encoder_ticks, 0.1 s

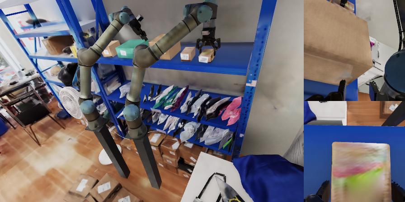R joints 28 -66 37 -56 -98 309, 366 -688 31, -17 3 -98, 18 98 0, 88. L joints 54 -66 36 -60 -142 -128, 444 -212 153, -48 -63 -61, -85 16 50, 37. Camera -687 -790 470, 70 40 -59, 36 -91 -19
2369,1300,2474,1408,933,5568,88,2662,1293,2458,1371,435,595,37

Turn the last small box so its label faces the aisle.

2369,1300,2475,1408,933,5567,88,2662,1293,2458,1371,435,595,37
